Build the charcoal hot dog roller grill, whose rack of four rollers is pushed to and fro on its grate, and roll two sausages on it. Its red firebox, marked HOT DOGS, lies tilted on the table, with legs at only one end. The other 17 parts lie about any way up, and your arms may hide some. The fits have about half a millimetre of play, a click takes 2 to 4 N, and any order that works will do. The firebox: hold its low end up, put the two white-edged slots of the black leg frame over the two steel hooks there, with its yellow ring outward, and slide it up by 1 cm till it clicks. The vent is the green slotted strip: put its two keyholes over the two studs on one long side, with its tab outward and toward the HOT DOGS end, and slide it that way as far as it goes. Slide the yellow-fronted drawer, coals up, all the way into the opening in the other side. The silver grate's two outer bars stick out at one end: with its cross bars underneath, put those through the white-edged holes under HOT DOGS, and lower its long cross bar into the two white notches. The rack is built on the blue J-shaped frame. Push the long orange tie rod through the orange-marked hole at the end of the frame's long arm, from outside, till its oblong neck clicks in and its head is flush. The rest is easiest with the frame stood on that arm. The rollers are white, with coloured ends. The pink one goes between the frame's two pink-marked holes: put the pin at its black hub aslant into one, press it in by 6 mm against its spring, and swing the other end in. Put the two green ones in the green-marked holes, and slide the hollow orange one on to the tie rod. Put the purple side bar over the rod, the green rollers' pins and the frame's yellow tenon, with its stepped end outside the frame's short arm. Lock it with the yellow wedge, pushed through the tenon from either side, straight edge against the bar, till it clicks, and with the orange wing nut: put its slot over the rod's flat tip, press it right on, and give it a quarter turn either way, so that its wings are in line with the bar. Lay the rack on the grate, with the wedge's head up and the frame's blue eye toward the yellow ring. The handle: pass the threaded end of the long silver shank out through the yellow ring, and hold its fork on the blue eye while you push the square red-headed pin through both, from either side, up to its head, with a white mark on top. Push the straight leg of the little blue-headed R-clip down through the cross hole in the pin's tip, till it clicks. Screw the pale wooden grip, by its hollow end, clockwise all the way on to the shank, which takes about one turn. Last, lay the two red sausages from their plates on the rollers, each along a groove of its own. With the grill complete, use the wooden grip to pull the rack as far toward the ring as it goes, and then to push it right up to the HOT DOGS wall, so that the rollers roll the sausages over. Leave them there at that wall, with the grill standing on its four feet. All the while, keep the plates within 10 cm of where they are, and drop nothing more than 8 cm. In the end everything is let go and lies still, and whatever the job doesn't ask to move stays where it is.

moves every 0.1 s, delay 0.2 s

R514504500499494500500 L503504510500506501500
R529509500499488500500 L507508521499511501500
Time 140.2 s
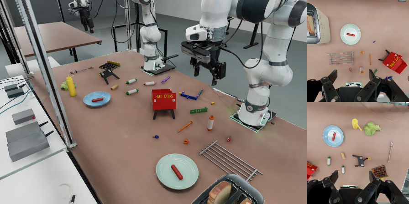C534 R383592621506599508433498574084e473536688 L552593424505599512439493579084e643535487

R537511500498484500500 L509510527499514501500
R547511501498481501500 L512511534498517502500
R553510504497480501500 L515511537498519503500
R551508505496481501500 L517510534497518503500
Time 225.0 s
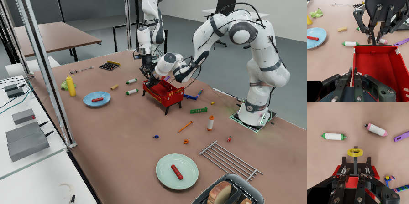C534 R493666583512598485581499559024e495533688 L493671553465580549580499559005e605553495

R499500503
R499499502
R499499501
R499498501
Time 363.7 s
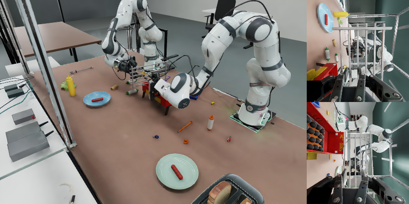C534 R481636541573500432499400500041e463549664 L495639531450502586500400502029e610551485

L488508505
L489506503
L490505502
L491503501
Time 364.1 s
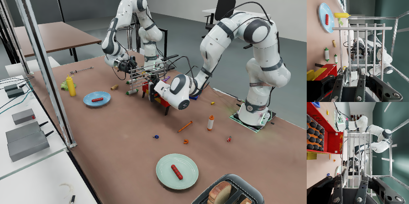C534 R481636541573500432499400500041e463549664 L493641532448501585498400500029e609552485

L491503501
L492503501
L492503501
L492504501
L492504501
L492504501
L492504501
L492503501
L493503501
L495502500
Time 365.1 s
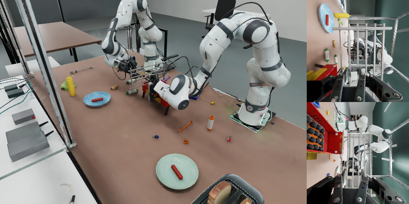C534 R481636541573500432499400500041e463549664 L492641532447501585498400500029e608553485

L497501499
L497501498
L498500499
L498500499
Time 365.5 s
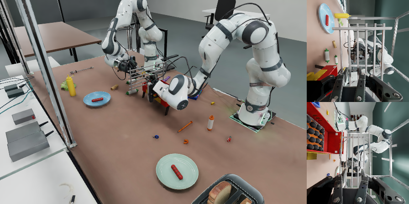C534 R481636541573500432499400500041e463549664 L491642533447501585499400500029e607553484

L498500499
L498500499
L498500499
L498500498
L499500498
L499500498
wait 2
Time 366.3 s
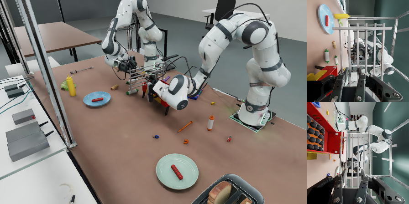C534 R481636541573500432499400500041e463549664 L491642533447501585499400500029e607553484

hold
R507500495
R513500490
R512500490
R513501487
R511502485
R510502484500503500500
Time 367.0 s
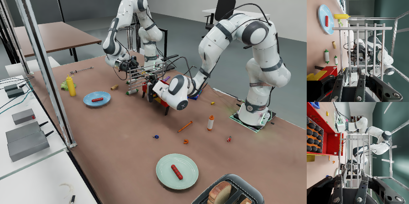C534 R484635540575500434500400500041e464549663 L491642532447500585500400500029e607554484

R509502483500504499500
R507502483499504499500
R506503484499504498500
R503503486499504498500
